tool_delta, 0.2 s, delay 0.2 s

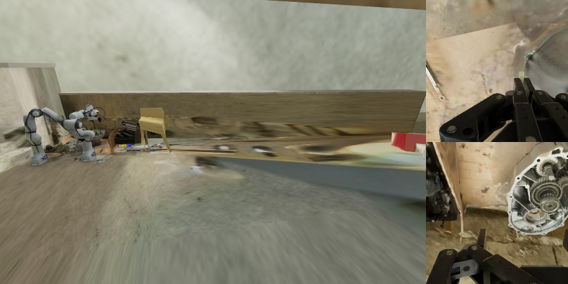R -1760 811 2895, -9 86 50, -98 1 -18, 88. L -1939 1075 2747, 18 98 -1, -98 18 11, 6. Camera 1229, 0 36 93, 100 0 0

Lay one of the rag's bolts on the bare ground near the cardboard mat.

L597486582501496475495
